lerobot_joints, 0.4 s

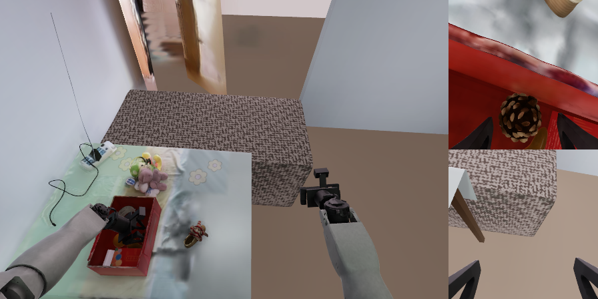R joints 7 -8 0 95 0 -38 0, 584 -286 234, 76 -7 -65, 2 -99 14, 89. L joints 22 45 -51 -47 14 -4 63, 463 398 62, -5 -58 -82, -91 -31 27, 59. Torso joints -47. Base. Camera 159 62 995, 63 0 -78, 1 -100 0
{"right_j1.pos": 6.8, "right_j2.pos": -8.3, "right_j3.pos": 0.3, "right_j4.pos": 94.7, "right_j5.pos": 0.2, "right_j6.pos": -38.5, "right_j7.pos": 0.1, "right_grip.pos": 99, "left_j1.pos": 21.9, "left_j2.pos": 44.5, "left_j3.pos": -51.0, "left_j4.pos": -47.1, "left_j5.pos": 14.1, "left_j6.pos": -4.3, "left_j7.pos": 62.9, "left_grip.pos": 66, "t1.pos": -46.6, "forward.pos": 0.0, "left.pos": 0.0, "turn_left.pos": 0.0}

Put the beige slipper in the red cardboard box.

{"right_j1.pos": 6.8, "right_j2.pos": -8.3, "right_j3.pos": 0.3, "right_j4.pos": 94.7, "right_j5.pos": 0.2, "right_j6.pos": -38.5, "right_j7.pos": 0.1, "right_grip.pos": 99, "left_j1.pos": 18.8, "left_j2.pos": 53.8, "left_j3.pos": -47.7, "left_j4.pos": -63.0, "left_j5.pos": 17.3, "left_j6.pos": 6.5, "left_j7.pos": 59.8, "left_grip.pos": 67, "t1.pos": -46.6, "forward.pos": 0.0, "left.pos": 0.0, "turn_left.pos": 0.0}
